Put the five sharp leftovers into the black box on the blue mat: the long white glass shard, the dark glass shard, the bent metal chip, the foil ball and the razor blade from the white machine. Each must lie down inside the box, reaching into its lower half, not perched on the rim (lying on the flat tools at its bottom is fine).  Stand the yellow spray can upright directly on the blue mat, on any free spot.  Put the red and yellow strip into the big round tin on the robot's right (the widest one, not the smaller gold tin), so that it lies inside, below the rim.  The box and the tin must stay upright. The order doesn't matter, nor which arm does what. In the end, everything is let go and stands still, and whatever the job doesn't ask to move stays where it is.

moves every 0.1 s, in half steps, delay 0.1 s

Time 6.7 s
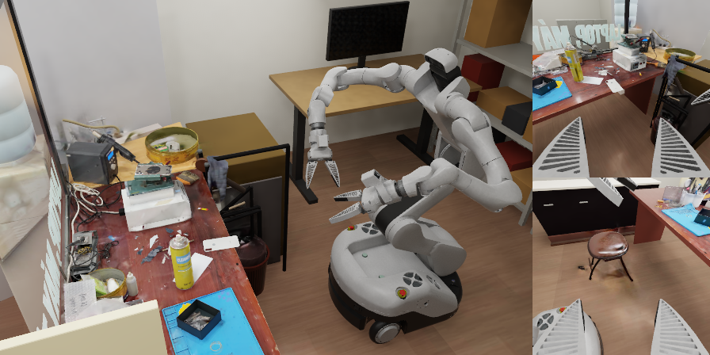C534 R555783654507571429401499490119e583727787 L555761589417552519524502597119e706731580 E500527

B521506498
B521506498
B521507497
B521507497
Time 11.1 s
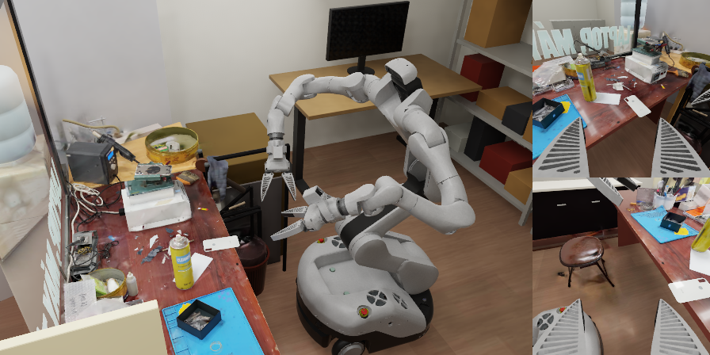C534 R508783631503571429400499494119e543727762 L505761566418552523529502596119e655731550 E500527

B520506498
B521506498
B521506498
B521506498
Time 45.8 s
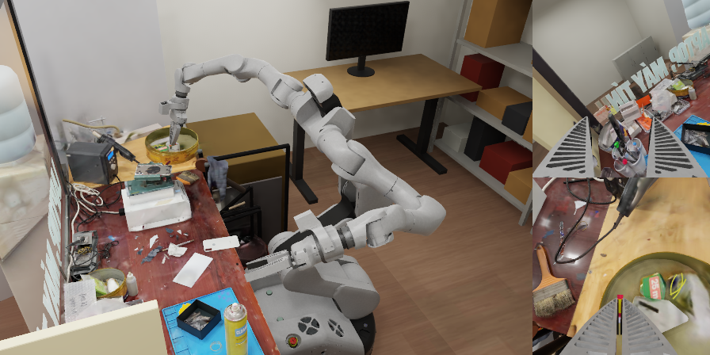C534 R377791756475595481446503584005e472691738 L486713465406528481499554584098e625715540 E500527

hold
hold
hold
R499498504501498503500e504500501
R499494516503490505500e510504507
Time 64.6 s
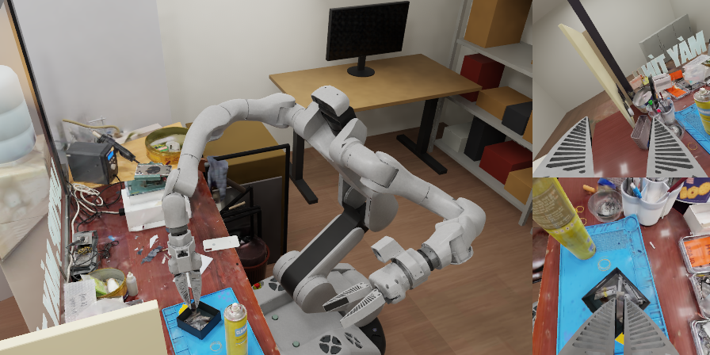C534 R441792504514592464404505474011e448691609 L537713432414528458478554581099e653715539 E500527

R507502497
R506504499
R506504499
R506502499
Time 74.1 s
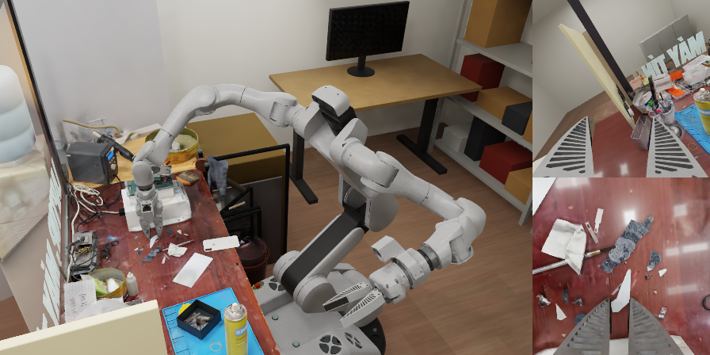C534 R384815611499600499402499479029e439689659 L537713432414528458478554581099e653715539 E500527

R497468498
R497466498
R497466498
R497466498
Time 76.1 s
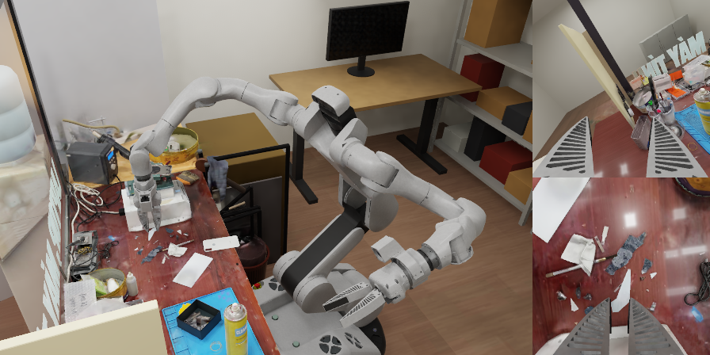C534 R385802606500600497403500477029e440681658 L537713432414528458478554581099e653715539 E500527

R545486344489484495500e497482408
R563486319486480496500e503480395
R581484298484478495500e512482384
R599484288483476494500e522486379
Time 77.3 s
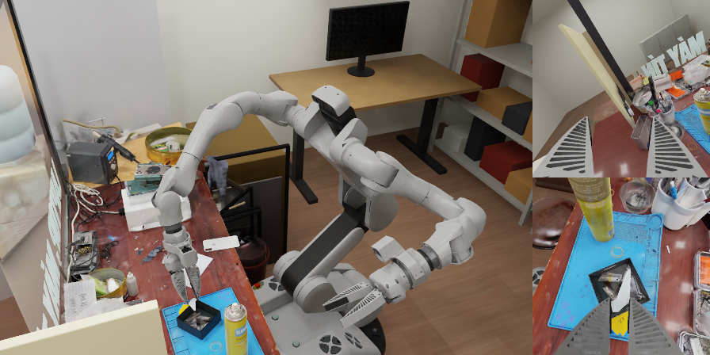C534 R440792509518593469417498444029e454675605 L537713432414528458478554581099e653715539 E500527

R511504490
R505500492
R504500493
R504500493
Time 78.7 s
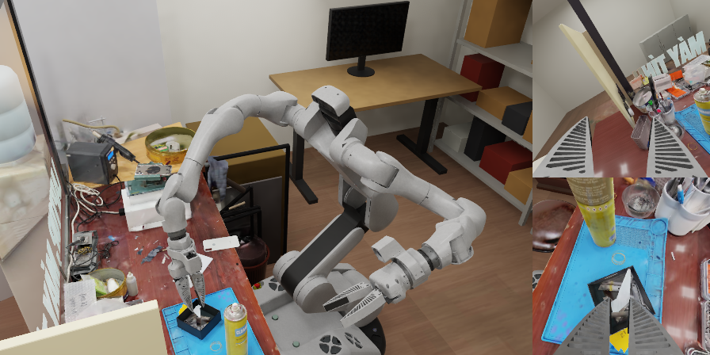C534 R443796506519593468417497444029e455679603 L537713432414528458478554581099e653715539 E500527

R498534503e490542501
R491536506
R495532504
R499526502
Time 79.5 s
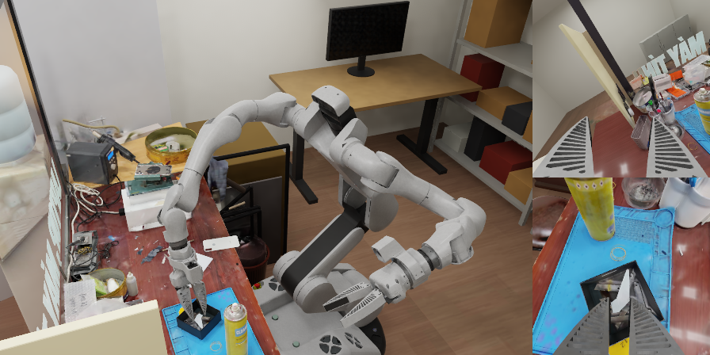C534 R443804505519593468417498444033e453687603 L537713432414528458478554581099e653715539 E500527

R497506508
R497504508
R497504508
R497492505500498500487
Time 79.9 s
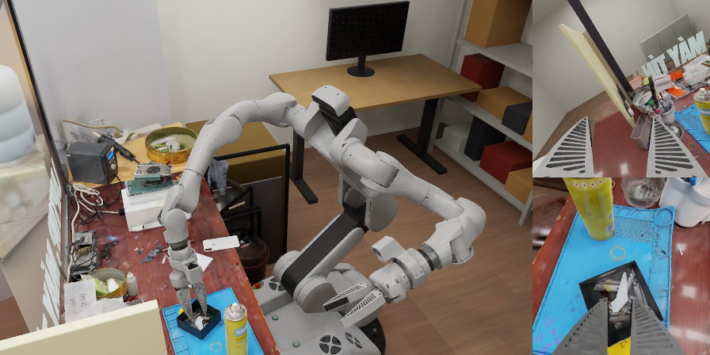C534 R443805505519593468417498444036e454687602 L537713432414528458478554581099e653715539 E500527

R498478503500498500487
R498466499500500500493
R498464496e495486508
R500472496e493494507
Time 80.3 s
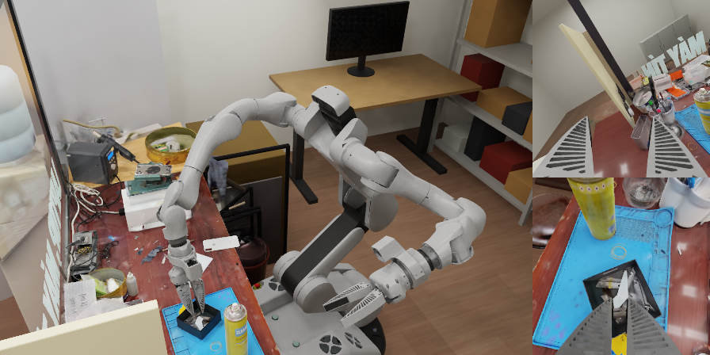C534 R443801506519593469418498443022e453685603 L537713432414528458478554581099e653715539 E500527

R494476501
R498470499
R498464496
R499464497
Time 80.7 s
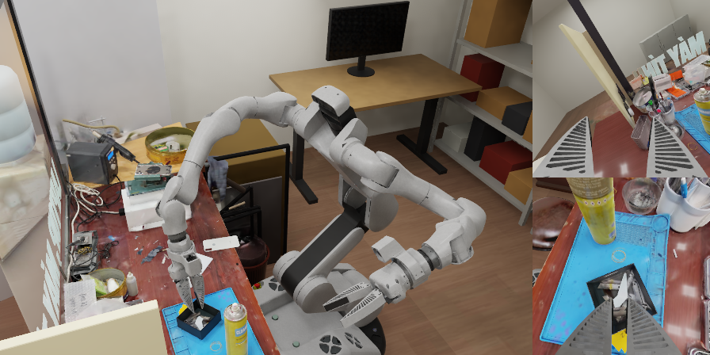C534 R442796506519593469417498444022e453682604 L537713432414528458478554581099e653715539 E500527

R500472496
R502484494
R503492495
R503494495
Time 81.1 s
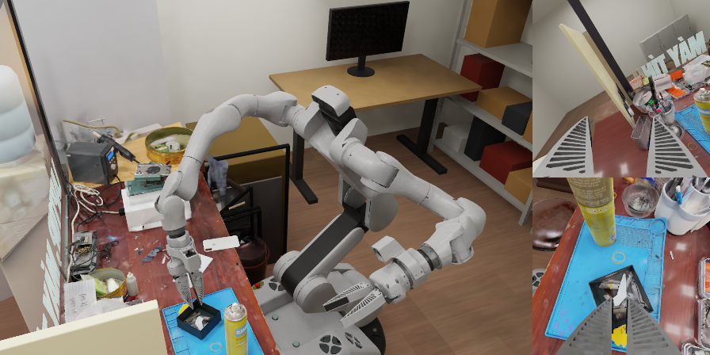C534 R442793506519593469418498444022e453680605 L537713432414528458478554581099e653715539 E500527

R503494495
R503494495
R502494494
R500498496
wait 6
R495502508e496498502
R474504529503498502500e490494512
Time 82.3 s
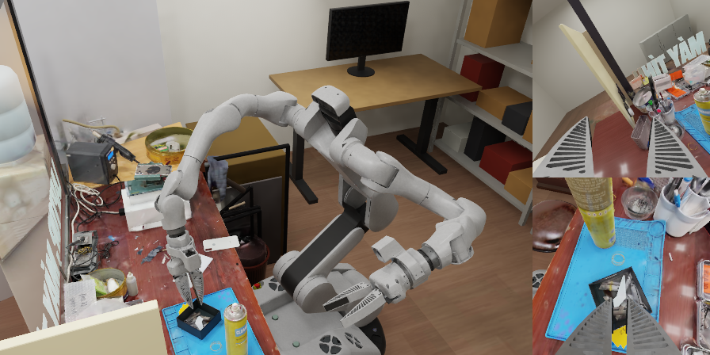C534 R442792506519593469417498444022e453679605 L537713432414528458478554581099e653715539 E500527

R445506560507498507500e482490529
R420508591511496512500e474484545
R409508620514496511500e467480559
R402506642515496510500e464476574
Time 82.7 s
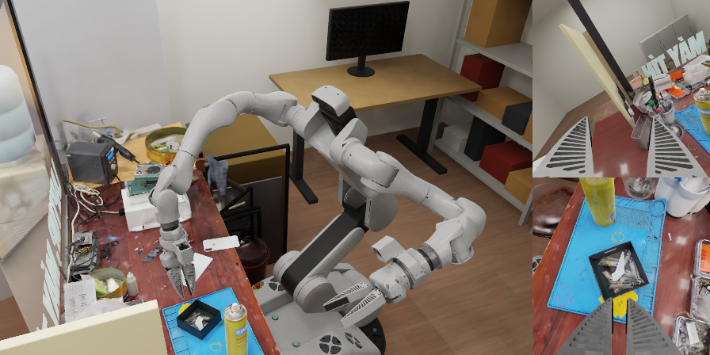C534 R431794520514596475419497442022e449677612 L537713432414528458478554581099e653715539 E500527

R400506664517494511500e465476589
R410506678517490511500e466478602
R425506687516488508500e471480612
R441506688516488505500e479486617
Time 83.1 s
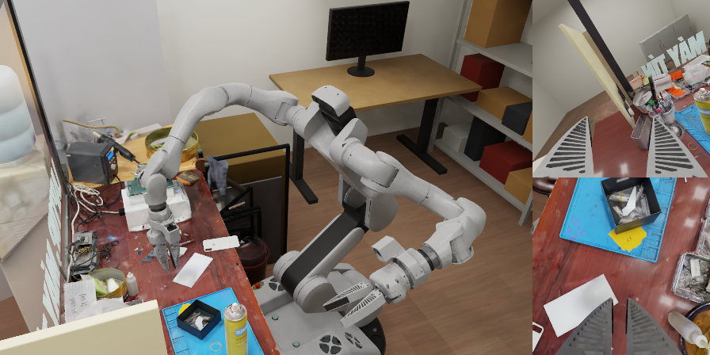C534 R413795553508599488423498436022e443673629 L537713432414528458478554581099e653715539 E500527

R460508681514486504500e487492620
R480510672511484502500e495500623
R498512655507482500500e505506622
R512514633506480499500e514514616
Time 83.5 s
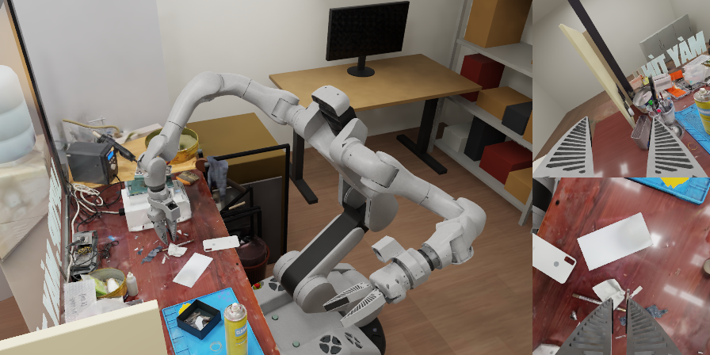C534 R405798590505600499431503428022e441672653 L537713432414528458478554581099e653715539 E500527

R521516608503478499500e519522607
R527516588499480502500e524526601
R532516568496480502500e527528591
R532512547496482502500e530530576
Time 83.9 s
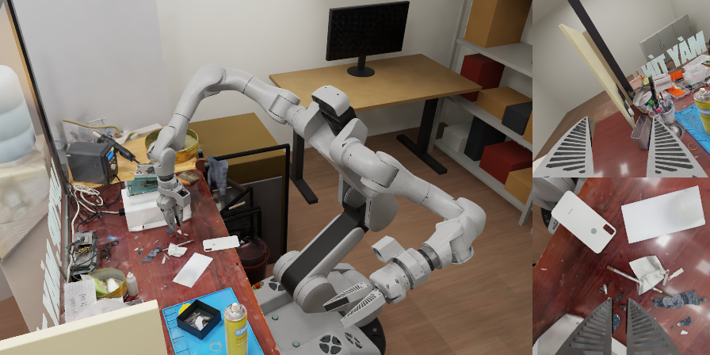C534 R409801611503600502443504418022e445676673 L537713432414528458478554581099e653715539 E500527

R529510528496484502500e525532561
R524508518494486501500e524528548
R519506507494488501500e520520536
R511504505496494502500e512512522
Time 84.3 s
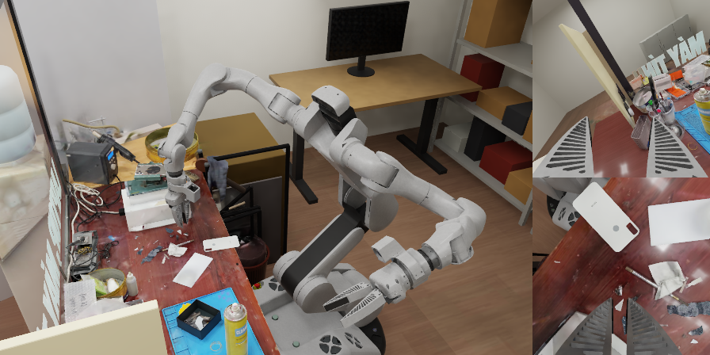C534 R413802617501600500452500412022e449681684 L537713432414528458478554581099e653715539 E500527

R508502503e505506510
hold
hold
R499504502
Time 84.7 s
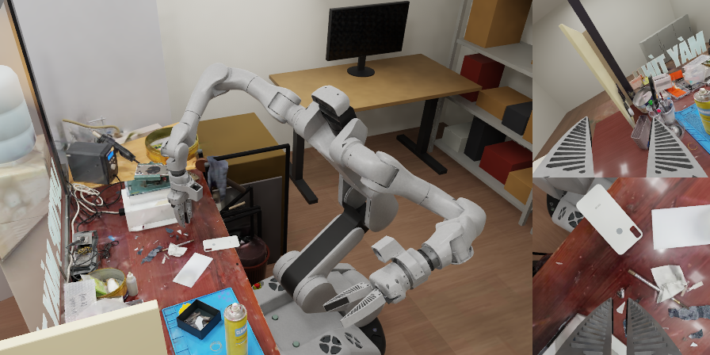C534 R415802618501600498453499412022e451682687 L537713432414528458478554581099e653715539 E500527

R499504502
hold
hold
hold
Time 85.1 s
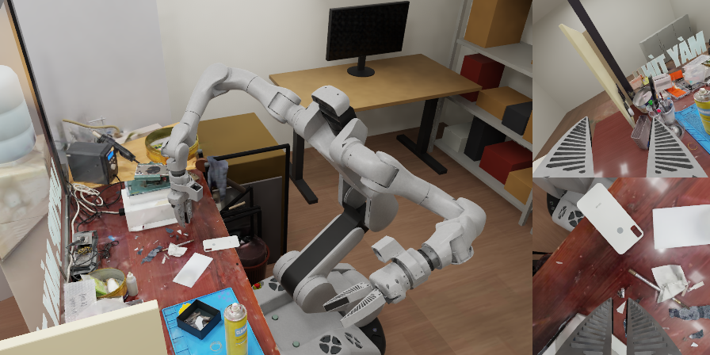C534 R415803618500600498453499412022e451682687 L537713432414528458478554581099e653715539 E500527

R498512499
R497524501
R499534502503498499500
R499534502
R499534502e491522492
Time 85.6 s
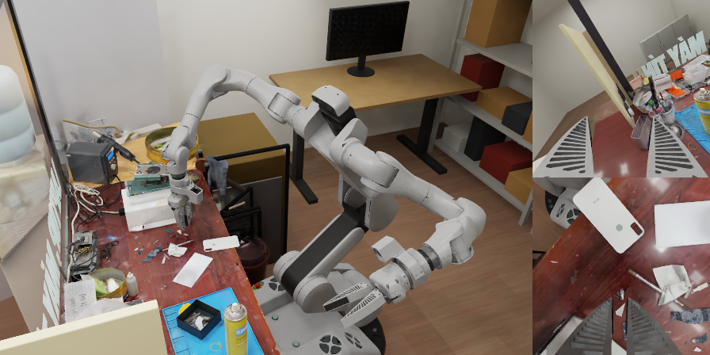C534 R414807618500600499454499411022e450683686 L537713432414528458478554581099e653715539 E500527

R499532502e494524494
R506534506
R503530502
R500520500
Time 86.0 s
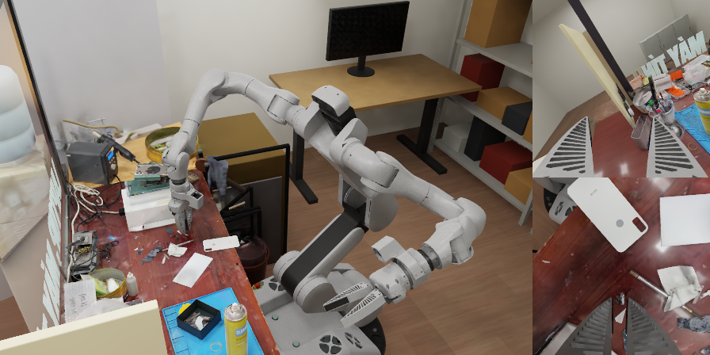C534 R414812618500600499454499411022e449686684 L537713432414528458478554581099e653715539 E500527

R499512502
R499508502
R498508499
R498506499
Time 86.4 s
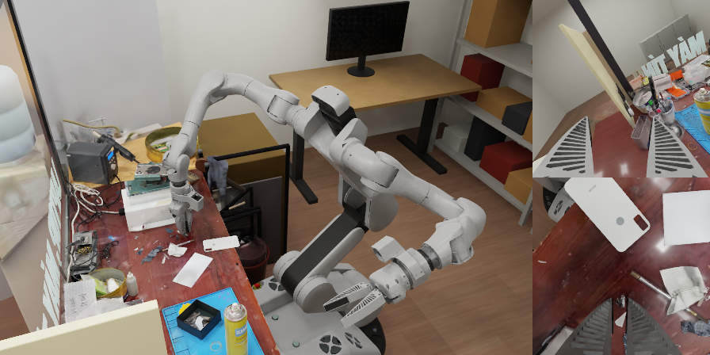C534 R414814618500600499454499411022e448687684 L537713432414528458478554581099e653715539 E500527

hold
R500502500500500500495
R500502500500500500495
R500502500500500500494
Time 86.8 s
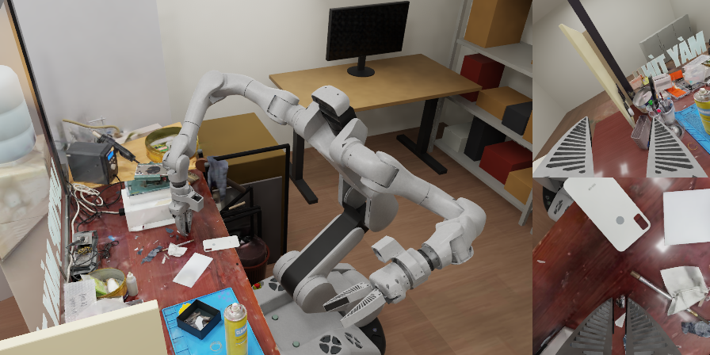C534 R414815618500600499454499411018e448687684 L537713432414528458478554581099e653715539 E500527

R500502500500500500494
R500502500500500500494
R500500500500500500495
R500500500500500500495
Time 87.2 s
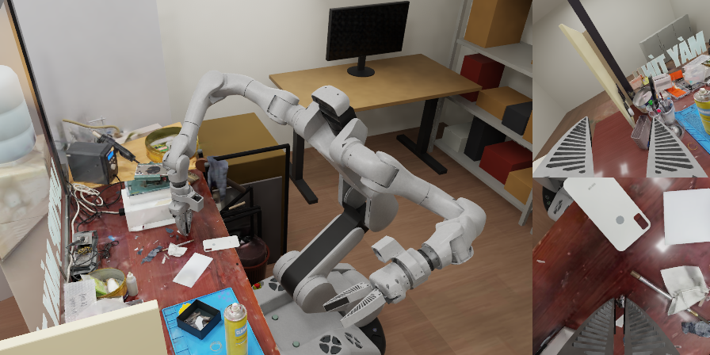C534 R414815618500600499454499411014e448687684 L537713432414528458478554581099e653715539 E500527

R500500500500500500495
R501488498501500498507
R500476500
R499468497
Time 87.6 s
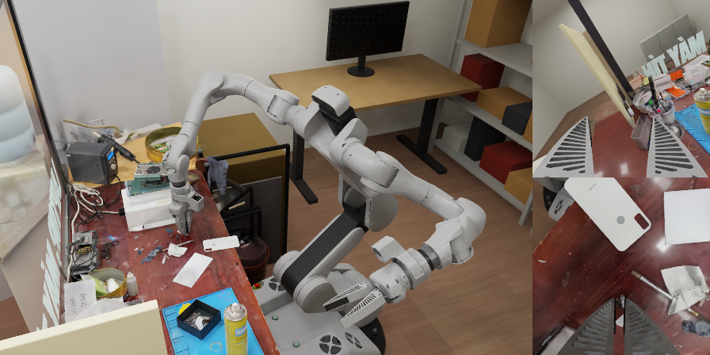C534 R414814618500600500454500411014e448687684 L537713432414528458478554581099e653715539 E500527

R502466497
R504468498e509496513
R506468499
R502468497
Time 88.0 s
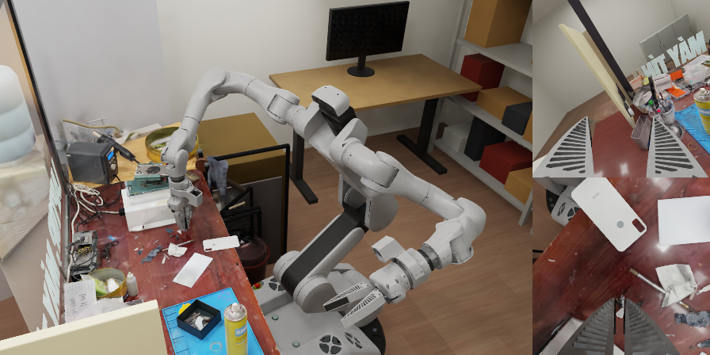C534 R414808618501600500454500411014e450686685 L537713432414528458478554581099e653715539 E500527

R499466497
R501478498
R501490498
R504498500
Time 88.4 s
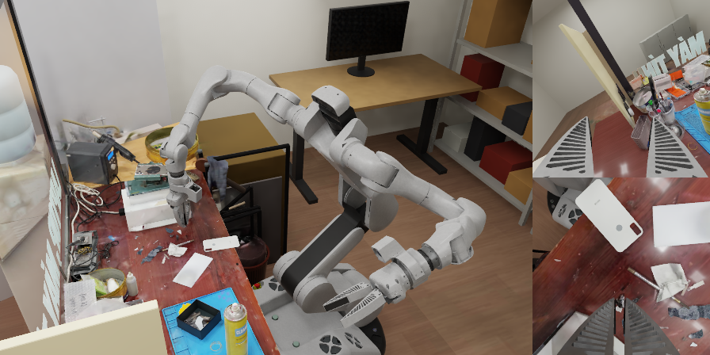C534 R414803618500600499454500411014e450685687 L537713432414528458478554581099e653715539 E500527

R503498502
R503498502
R503498502
hold
hold
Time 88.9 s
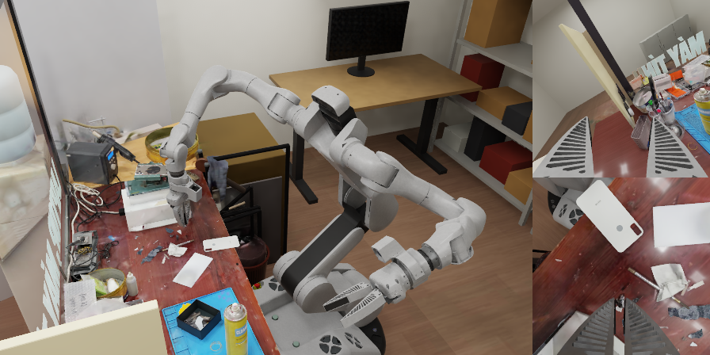C534 R414803618500600500454500411014e450685686 L537713432414528458478554581099e653715539 E500527

hold
R494498494e498498496
R477492476500502504500e487492480
R456486450500504507500e472482454
R442480416497506508500e462478426
R441478377494506510500e456480401
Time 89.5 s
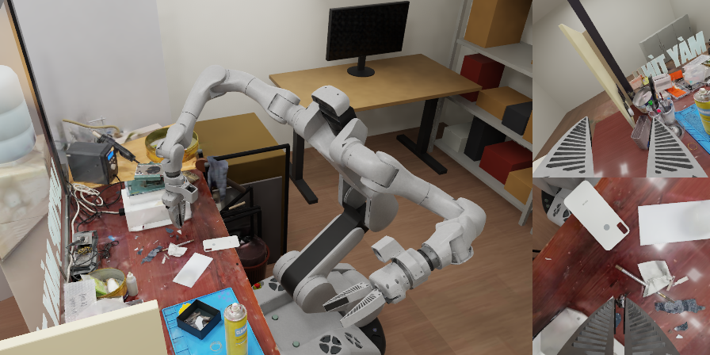C534 R408800610498600498452497412014e447682680 L537713432414528458478554581099e653715539 E500527

R457480337492504509500e457488378
R487484297488502504500e461498357
R528494269484500499500e473514345
R573502252480498494500e489528342
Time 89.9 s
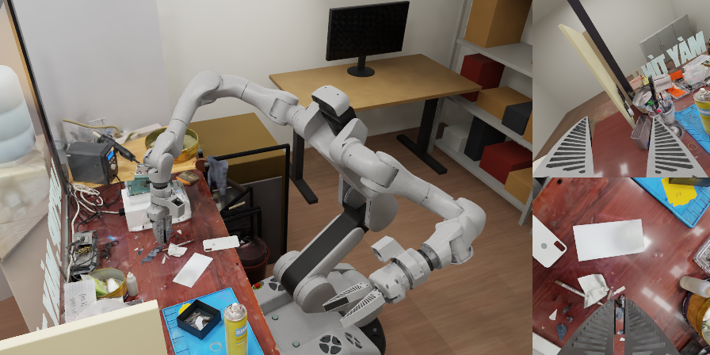C534 R402793574493599489449487415014e440680656 L537713432414528458478554581099e653715539 E500527

R616510251479498489500e503538346
R644512270479498482500e519546355
R661512296481498478500e528550373
R654510337485500479500e533546396
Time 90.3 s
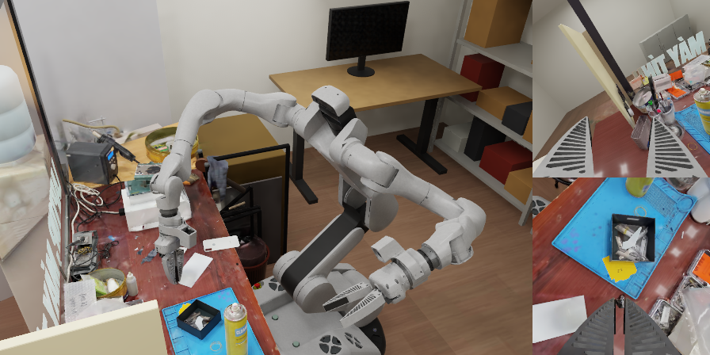C534 R425791525503596473448478417014e441686628 L537713432414528458478554581099e653715539 E500527

R629510383490500482500e531538422
R582508431493500488500e520526454
R534508472e507514481
R507506493
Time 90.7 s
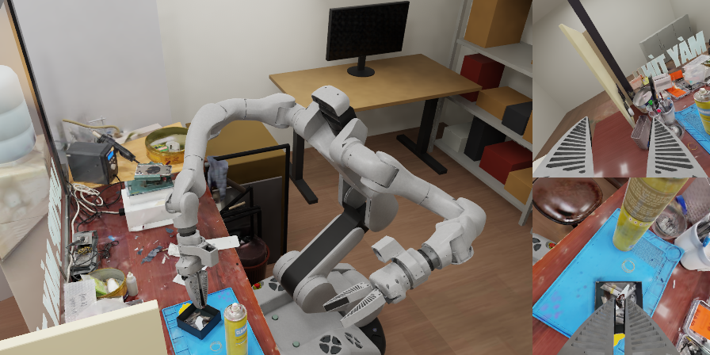C534 R447791504513593466446478419014e446692614 L537713432414528458478554581099e653715539 E500527

R500504496
R500502496
hold
hold
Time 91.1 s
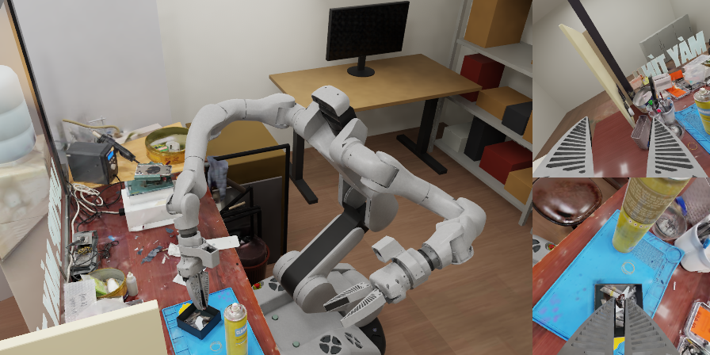C534 R448792503513593466446478419014e446692613 L537713432414528458478554581099e653715539 E500527

hold
R498514499
R498526499
R500532500
R499534502
R497534501
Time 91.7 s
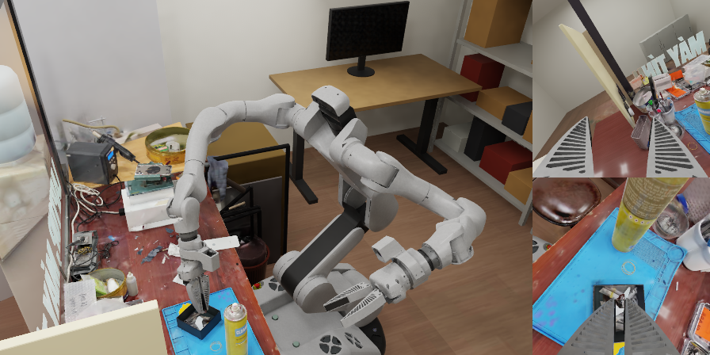C534 R448796503514593465445478419014e446695613 L537713432414528458478554581099e653715539 E500527

R497536501
R497536501
R499526502
R499520502
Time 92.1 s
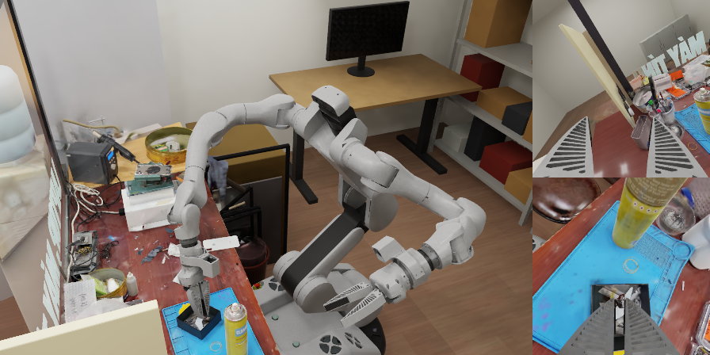C534 R448801502514593465445478419014e447699612 L537713432414528458478554581099e653715539 E500527

R496520502
R496516502502500501514
R496508502502500501507
R498504503
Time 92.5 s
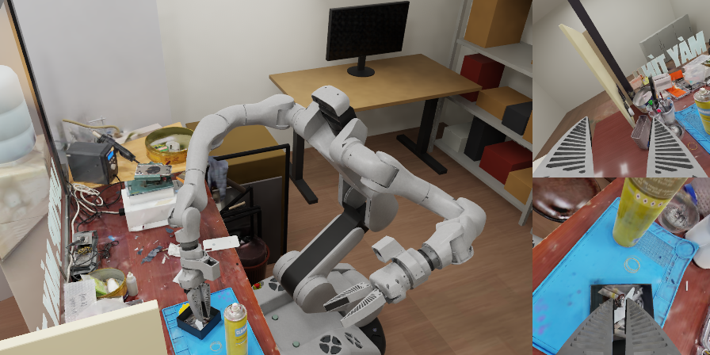C534 R448804502514593465445478420021e447700612 L537713432414528458478554581099e653715539 E500527

R497504505
R498504503
R498504503
R498502503
R499490502500498500513
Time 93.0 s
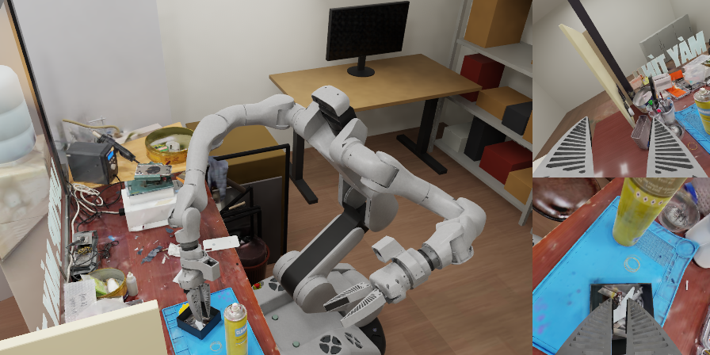C534 R448804502513593466445478419021e447700611 L537713432414528458478554581099e653715539 E500527

R499478502500500500513
R498466499500500500508
R499462494
R500462493
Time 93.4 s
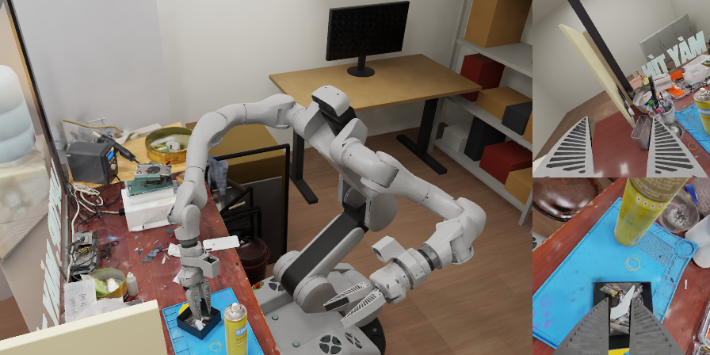C534 R447801503513593467445479419033e447698612 L537713432414528458478554581099e653715539 E500527

R500462496
R500462496
R500462496
R500472496
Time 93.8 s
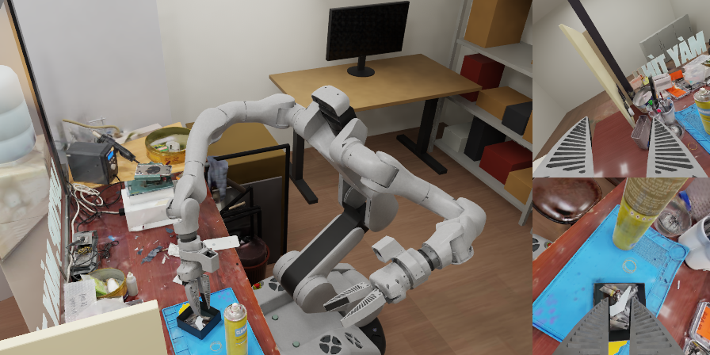C534 R447795503513593467445479419033e447695612 L537713432414528458478554581099e653715539 E500527

R500482496
R502490497
R503492495
R503494495
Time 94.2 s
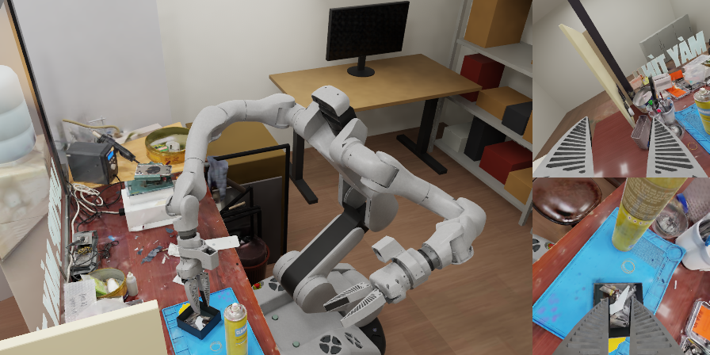C534 R447793503513593467445479419033e446693613 L537713432414528458478554581099e653715539 E500527

R503494495
R503492495
R500494496
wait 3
R480502513501502503500e495494508
R427506555506506509500e484484532
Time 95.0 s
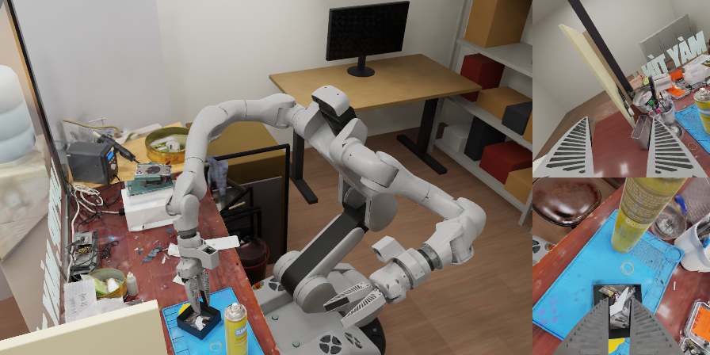C534 R447792503513593466445479419033e446692614 L537713432414528458478554581099e653715539 E500527

R359512616514512516500e471470564
R308508677519518522500e465458596
R290500727522522521500e465450625
R304496764524526518500e475450646
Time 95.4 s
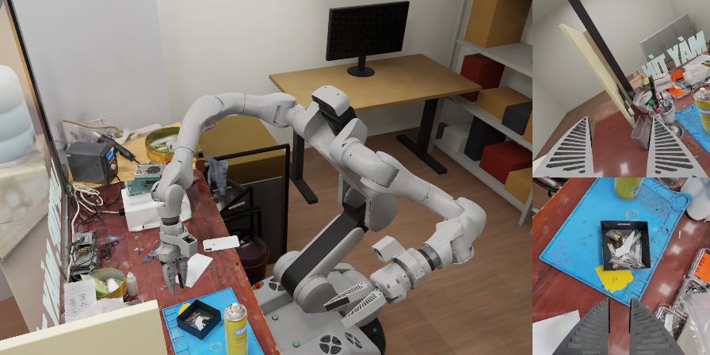C534 R419795530500597477440481422033e441687628 L537713432414528458477554581099e653715539 E500527

R342496786522530510500e491456658
R397504786519530503500e508466662
R451512761514528497500e522482654
R500520719508524491500e533496638
